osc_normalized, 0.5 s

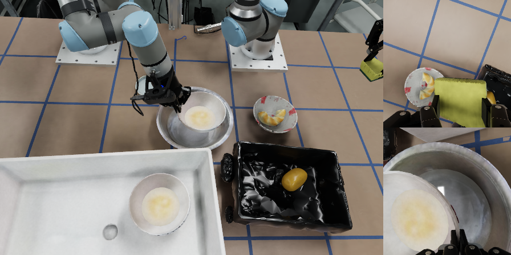R 410 18 124, 9 30 -95, -5 -95 -31, 6. L 435 507 366, 0 0 -100, 94 35 0, 47. Camera 870 18 798, -50 6 -86, 1 100 6

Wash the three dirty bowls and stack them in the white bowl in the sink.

[-0.006, -0.001, -0.001, 0.008, 0.016, -0.014, 1.00, 0.000, 0.000, 0.000, 0.000, 0.000, 0.000, 0.84]
